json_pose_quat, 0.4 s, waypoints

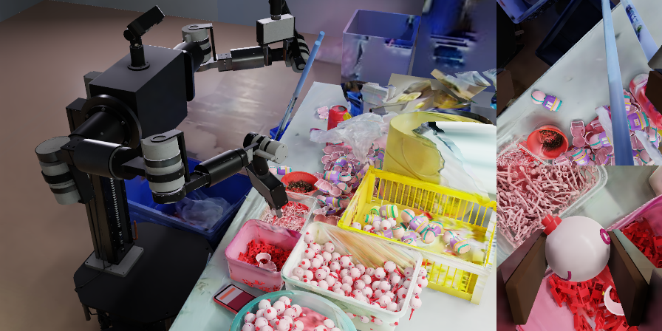R 522 -146 156, 19 23 -95, 78 -63 0, 30. L 306 495 360, 2 1 -100, 66 75 2, 74. Camera 921 -1469 1271, -29 77 -56, 94 35 0
{"right": {"position": [0.522, -0.146, 0.156], "rotation": [0.066, -0.893, -0.424, -0.135], "gripper": 0.030}, "left": {"position": [0.306, 0.495, 0.360], "rotation": [0.006, 0.355, 0.935, 0.010], "gripper": 0.074}}

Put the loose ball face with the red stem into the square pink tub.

{"right": {"position": [0.533, -0.185, 0.161], "rotation": [0.067, -0.893, -0.425, -0.136], "gripper": 0.019}}
